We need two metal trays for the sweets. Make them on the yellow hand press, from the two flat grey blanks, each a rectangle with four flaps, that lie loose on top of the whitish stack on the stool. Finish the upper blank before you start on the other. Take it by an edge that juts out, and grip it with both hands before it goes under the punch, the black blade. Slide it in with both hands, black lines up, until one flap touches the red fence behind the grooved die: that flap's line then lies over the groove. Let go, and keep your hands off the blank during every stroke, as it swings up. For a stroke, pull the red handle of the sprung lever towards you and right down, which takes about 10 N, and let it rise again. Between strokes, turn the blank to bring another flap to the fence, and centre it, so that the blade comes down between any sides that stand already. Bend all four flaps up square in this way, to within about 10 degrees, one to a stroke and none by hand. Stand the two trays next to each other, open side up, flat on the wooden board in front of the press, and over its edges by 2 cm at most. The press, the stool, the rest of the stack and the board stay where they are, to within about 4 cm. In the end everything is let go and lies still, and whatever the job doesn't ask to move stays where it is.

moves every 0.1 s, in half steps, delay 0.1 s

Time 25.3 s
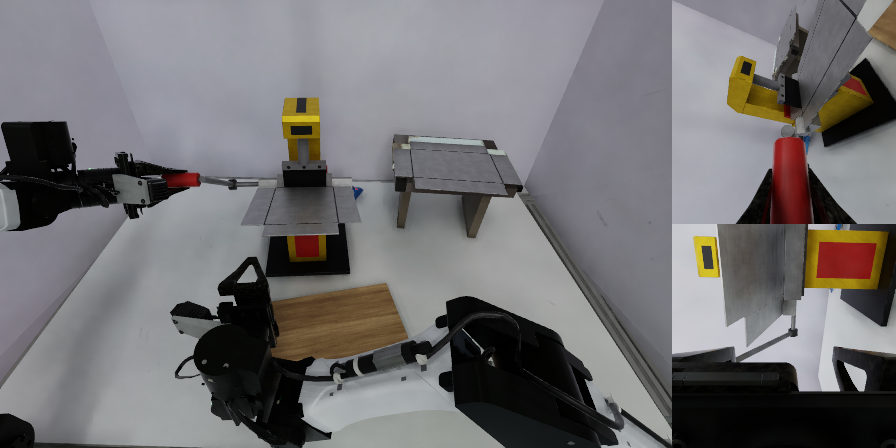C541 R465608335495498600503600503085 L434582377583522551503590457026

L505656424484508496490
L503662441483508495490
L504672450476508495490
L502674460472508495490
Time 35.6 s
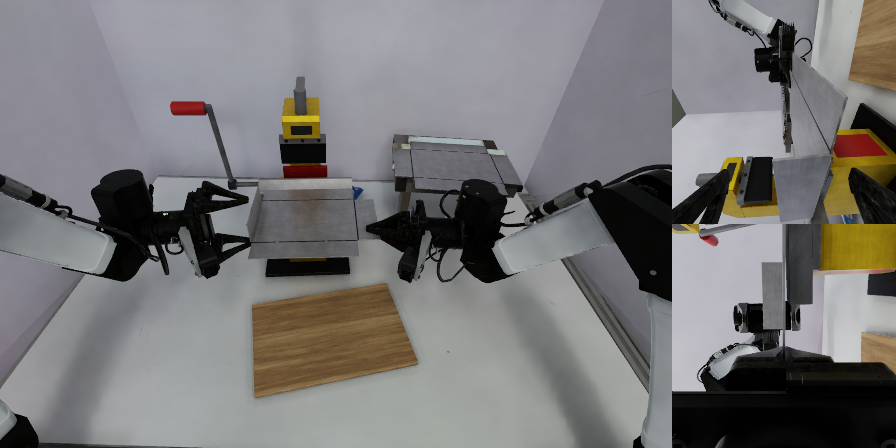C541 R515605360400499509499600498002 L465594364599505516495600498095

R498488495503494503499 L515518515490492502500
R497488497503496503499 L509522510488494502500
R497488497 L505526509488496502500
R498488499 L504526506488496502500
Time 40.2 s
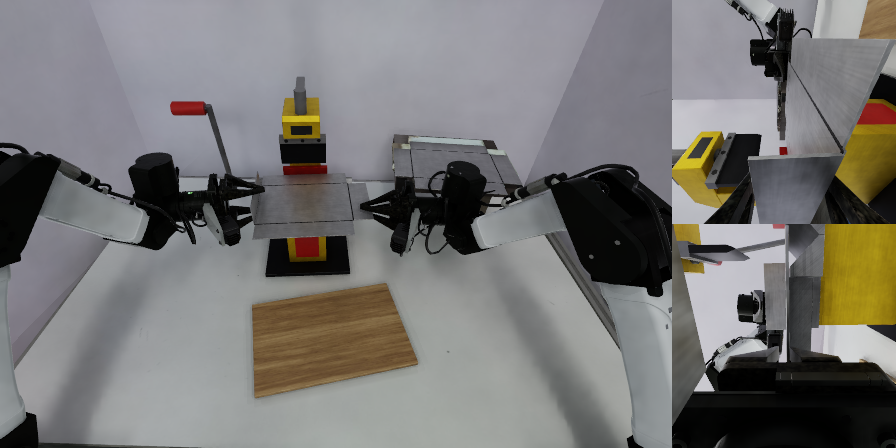C541 R513606377400497505497600500010 L466598384598506519495600494052

R503522493491500496540 L499484497509500499517
R503528488489498495540 L500476494512502498512
R503528488489498495526 L500476494512502498500
R503526488489498495506 L500476494512502498500
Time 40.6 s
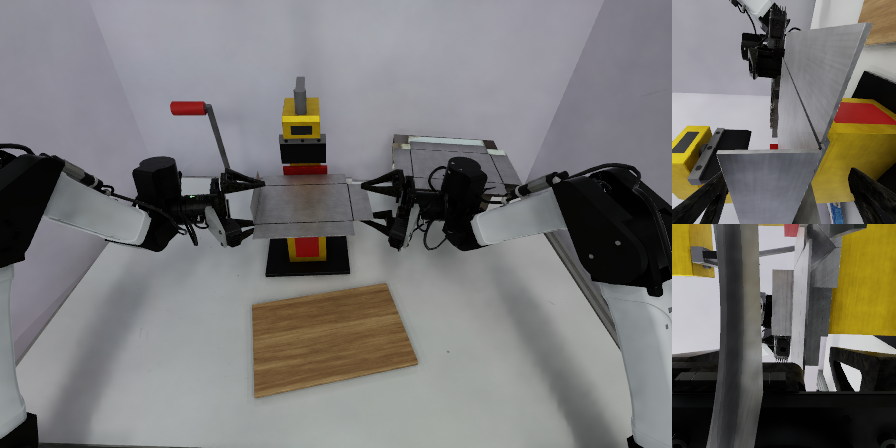C541 R513604378400496507496600503081 L466602385598508520494599489095

R501520492491498496500 L500478494512502498500
R500512494494498498500 L500480496510502498500
R500504496 L500482496509502499500
L500488496
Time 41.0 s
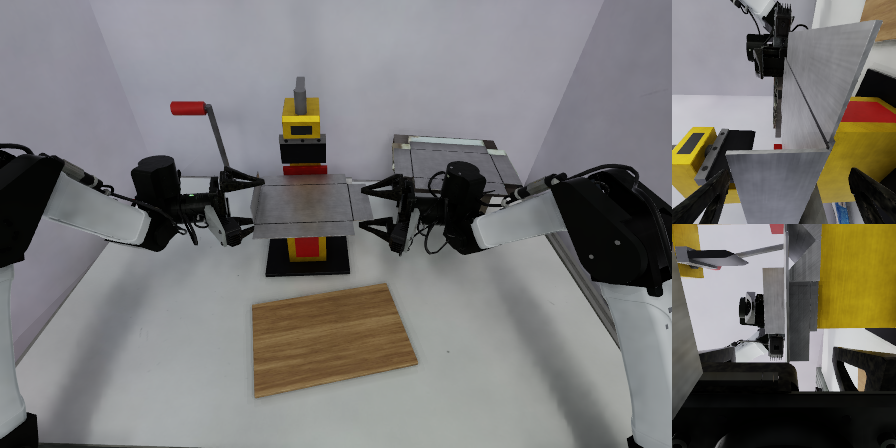C541 R513607377400498507498600499085 L466600385598507520495600492095

L500494496
hold
L499506497
L499508497
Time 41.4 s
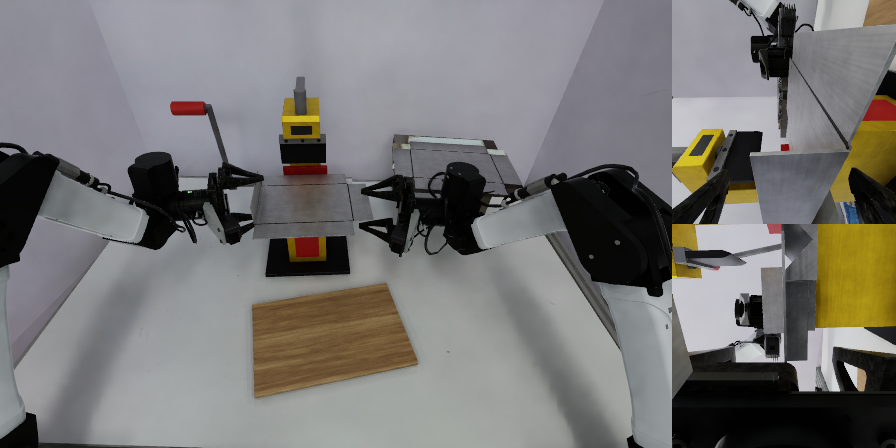C541 R513607377400498507498600499085 L466598385598506520495600495095

L499508497
L501506498
L501506498
L500506500
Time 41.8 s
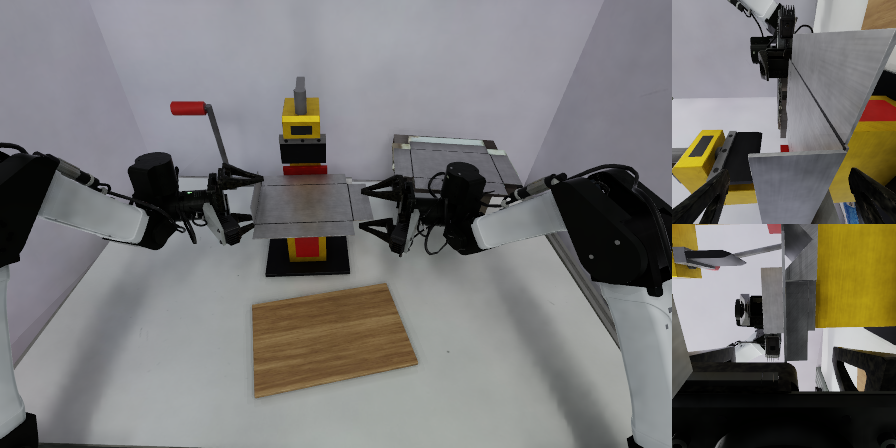C541 R513607377400498507498600499085 L466598384598506520495600495095

L500506500
L500506500
L500506500
L500504500
L499504502
L500504500
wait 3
R508492497 L486502503
R516484494 L472502506
R536480487 L442500510
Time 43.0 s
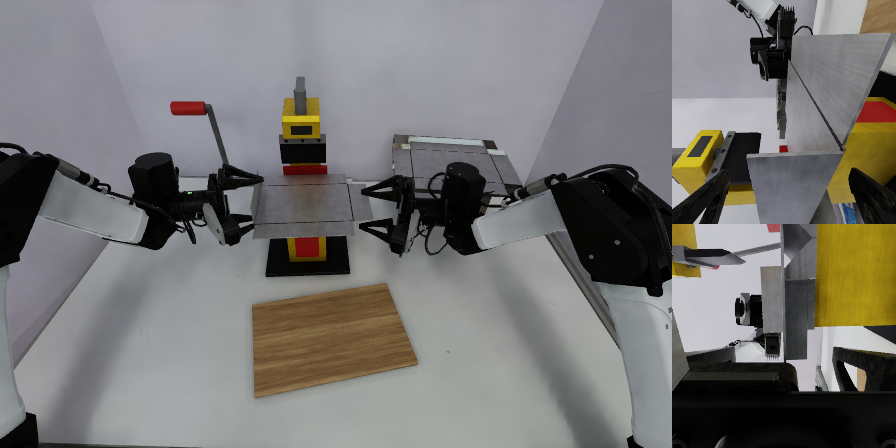C541 R514608377400498506498600498085 L465598384598506520495600494095

R555470482 L418496516498498499500
R568454466507510503500 L403474514494496500500
R574440457511522505500 L400448511491496501500
R547434433513542505500 L410404504485492500500
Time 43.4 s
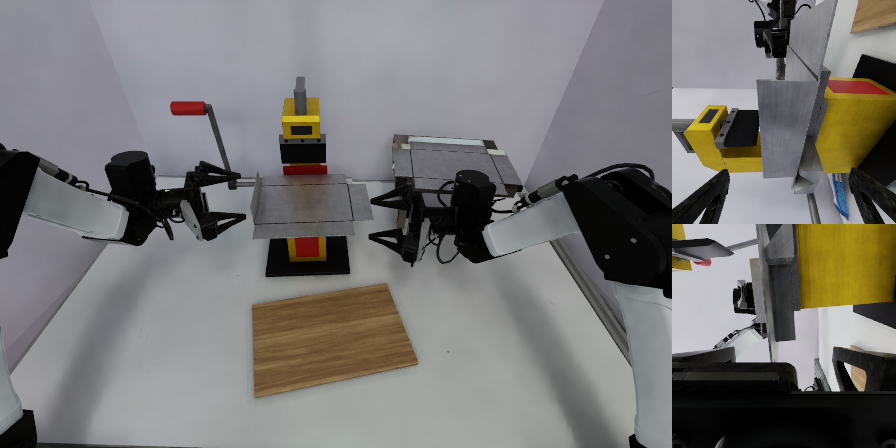C541 R520610371400500507500600493085 L452599388597507524495599490095

R517430423516558504500 L416358500482490501500
R471440423517574505500 L422330506475482503500
R433450427517582505500 L423328514464476503500
R406468450516592504500 L422364532447468502500
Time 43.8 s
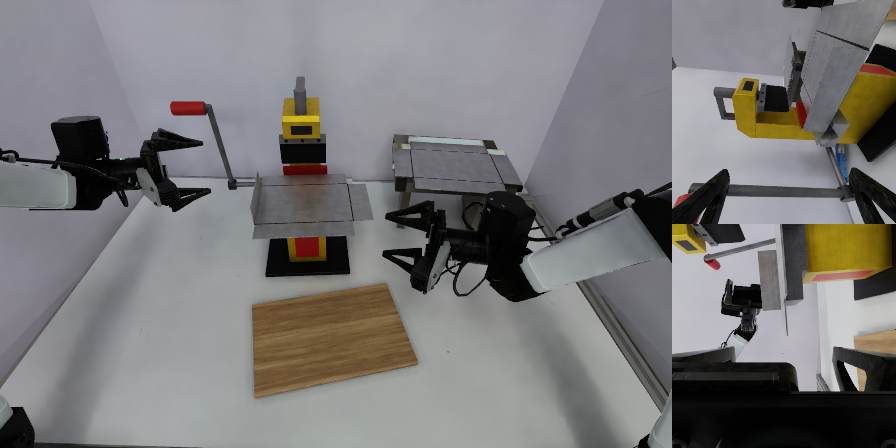C541 R523606356403502524501600494085 L439584390595509530496599485095

R401486472511602505500 L419402549431460500500
R403490505510610506500 L442456562431462500500
R404494523510616506500 L465498570434466498500
R395498545510620508500 L507544566445476497500
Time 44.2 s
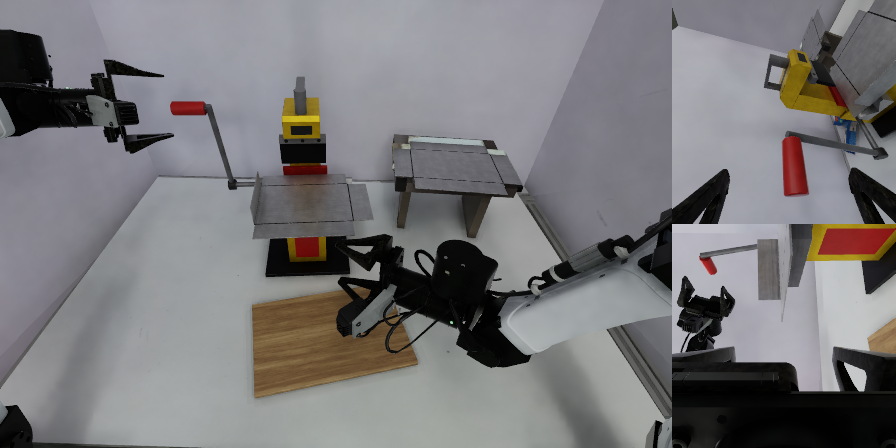C541 R501606340414503550503600498085 L426557396589515543498596471095

R392494553510622508500 L536562560456484497500
R408492566508618508500 L549550544473490497500
R433498574502614505500 L553524535487494499500
R475504572500596500500 L532502526496496500500
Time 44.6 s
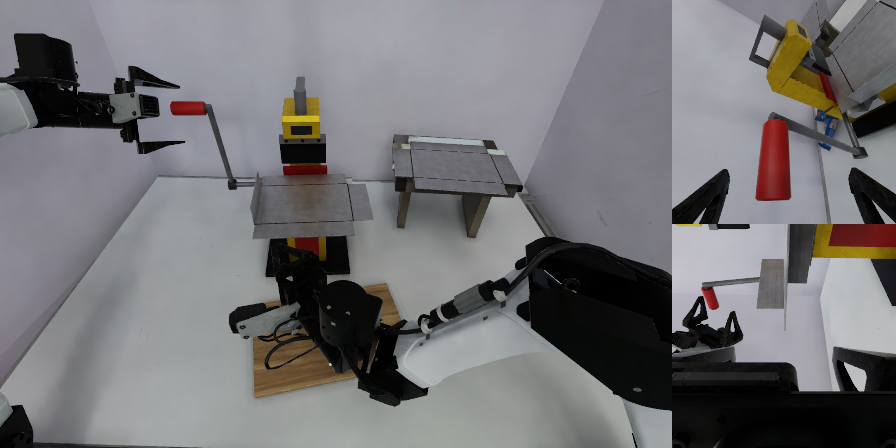C541 R471607341447497585500600503085 L429566404586525545502586449095

R500506567497580497500 L512492524
R521510543496554494500 L502490522504494500500
R523508527497534497500 L501494518
R522506515499520497500 L502494516
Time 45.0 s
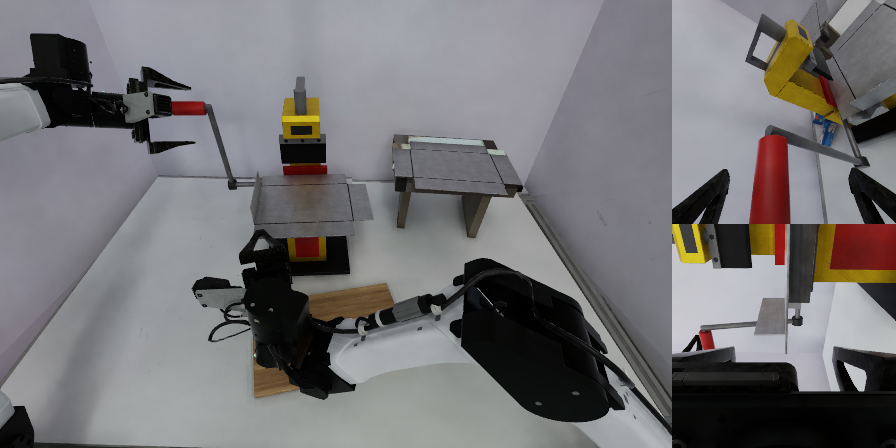C541 R466607350477497597502600503085 L431566406585526545503585447095

R514502512500514500500 L503496514
R510498513499510502500 L504498512
R506498511501510503500 L504500510
R504498510501506503500 L506500507
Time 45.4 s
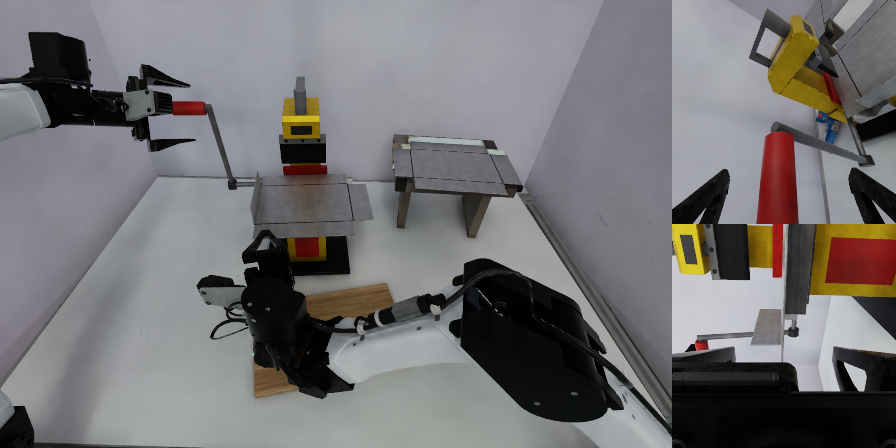C541 R468608351482498598504600503085 L431565407584525547504586448095

R502498505 L506498502
L504494500
L503492499
L501494498
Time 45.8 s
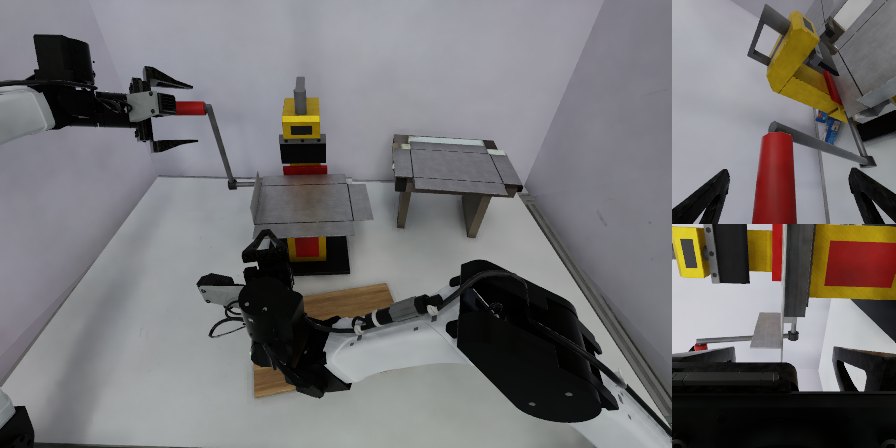C541 R468608351484498599503600503085 L432566408584525547504585448095

L501494498
hold
hold
hold
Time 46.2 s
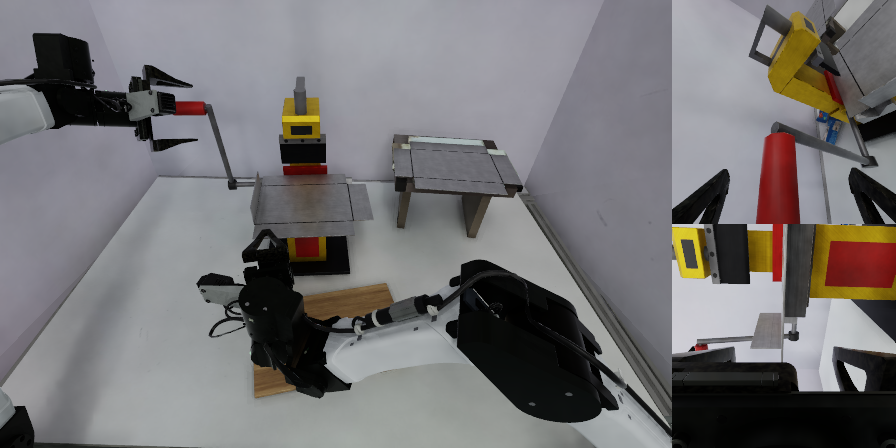C541 R468608351484498599503600503085 L432566408584525548504586449095

hold
hold
hold
hold
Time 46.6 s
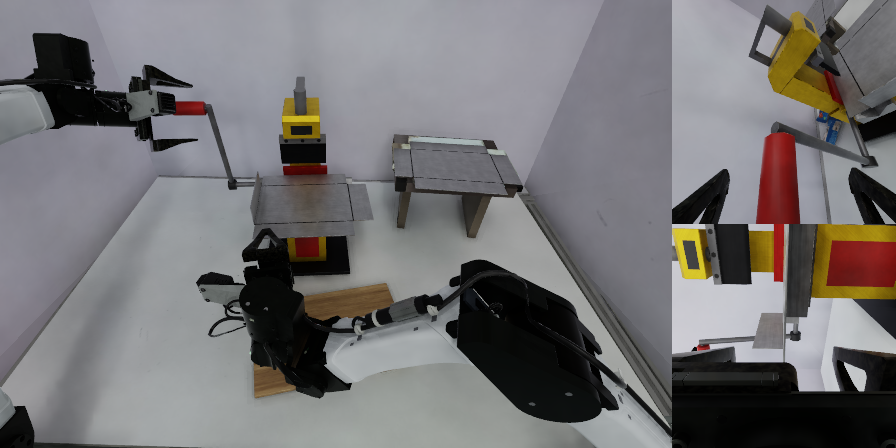C541 R468607351484497599502600503085 L432566408584525548504586449095

L501498498500502500460
L501498498500502500460
L501500498500502500460
L499504497497502501460
